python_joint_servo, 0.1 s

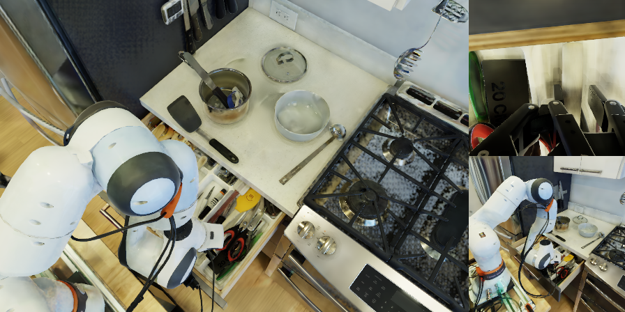R joints 0 51 -17 -149 -28 211 19, 349 -81 -129, 15 0 -99, 5 100 0, 31. Camera 232 -321 979, 34 31 -89, 68 -74 0
arm.servo_j([-0.003, 0.893, -0.300, -2.604, -0.495, 3.689, 0.325])
arm.gripper.move(0.031)

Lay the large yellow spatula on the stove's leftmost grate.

arm.servo_j([-0.005, 0.903, -0.301, -2.593, -0.497, 3.692, 0.320])
